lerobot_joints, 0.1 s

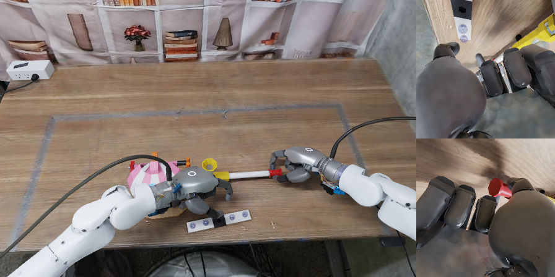R joints -60 -66 -24 -92 -9 21 9, 476 -243 26, -3 51 -86, -100 -1 3, 17, tips -45 -150 231, -44 -176 231, -14 -138 140, 5 -143 133, 21 -150 124. L joints 48 43 42 -112 34 -11 -18, 364 -75 70, -23 -44 -87, 88 -47 1, 33, tips -67 147 221, -66 190 221, -32 150 130, -10 154 129, 2 168 110. Camera 34 -9 875, 57 -4 -82, -7 -100 0
{"right_j1.pos": -59.7, "right_j2.pos": -66.1, "right_j3.pos": -23.7, "right_j4.pos": -91.8, "right_j5.pos": -8.6, "right_j6.pos": 20.6, "right_j7.pos": 8.8, "right_grip.pos": 18, "right_thumb_x.pos": -44.9, "right_thumb_y.pos": -150.5, "right_thumb_z.pos": 230.9, "right_index_x.pos": -44.4, "right_index_y.pos": -176.4, "right_index_z.pos": 231.2, "right_middle_x.pos": -14.1, "right_middle_y.pos": -137.9, "right_middle_z.pos": 139.7, "right_ring_x.pos": 5.0, "right_ring_y.pos": -143.2, "right_ring_z.pos": 132.9, "right_little_x.pos": 20.5, "right_little_y.pos": -149.8, "right_little_z.pos": 123.6, "left_j1.pos": 48.5, "left_j2.pos": 42.9, "left_j3.pos": 41.7, "left_j4.pos": -111.6, "left_j5.pos": 33.8, "left_j6.pos": -10.9, "left_j7.pos": -17.7, "left_grip.pos": 35, "left_thumb_x.pos": -66.9, "left_thumb_y.pos": 146.9, "left_thumb_z.pos": 221.1, "left_index_x.pos": -66.3, "left_index_y.pos": 189.8, "left_index_z.pos": 221.1, "left_middle_x.pos": -32.1, "left_middle_y.pos": 149.6, "left_middle_z.pos": 130.2, "left_ring_x.pos": -9.6, "left_ring_y.pos": 153.8, "left_ring_z.pos": 128.5, "left_little_x.pos": 2.5, "left_little_y.pos": 167.8, "left_little_z.pos": 110.4}

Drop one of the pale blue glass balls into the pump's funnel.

{"right_j1.pos": -59.7, "right_j2.pos": -66.1, "right_j3.pos": -23.7, "right_j4.pos": -91.8, "right_j5.pos": -8.6, "right_j6.pos": 20.6, "right_j7.pos": 8.8, "right_grip.pos": 0, "right_thumb_x.pos": -44.9, "right_thumb_y.pos": -150.4, "right_thumb_z.pos": 230.9, "right_index_x.pos": -44.4, "right_index_y.pos": -176.3, "right_index_z.pos": 231.1, "right_middle_x.pos": -14.1, "right_middle_y.pos": -137.9, "right_middle_z.pos": 139.7, "right_ring_x.pos": 5.0, "right_ring_y.pos": -143.1, "right_ring_z.pos": 133.0, "right_little_x.pos": 20.5, "right_little_y.pos": -149.8, "right_little_z.pos": 123.6, "left_j1.pos": 48.3, "left_j2.pos": 42.1, "left_j3.pos": 42.6, "left_j4.pos": -110.3, "left_j5.pos": 34.7, "left_j6.pos": -11.3, "left_j7.pos": -16.9, "left_grip.pos": 34, "left_thumb_x.pos": -66.9, "left_thumb_y.pos": 146.9, "left_thumb_z.pos": 221.1, "left_index_x.pos": -66.4, "left_index_y.pos": 189.8, "left_index_z.pos": 221.1, "left_middle_x.pos": -32.2, "left_middle_y.pos": 149.7, "left_middle_z.pos": 130.0, "left_ring_x.pos": -9.6, "left_ring_y.pos": 153.8, "left_ring_z.pos": 128.5, "left_little_x.pos": 2.5, "left_little_y.pos": 167.8, "left_little_z.pos": 110.4}
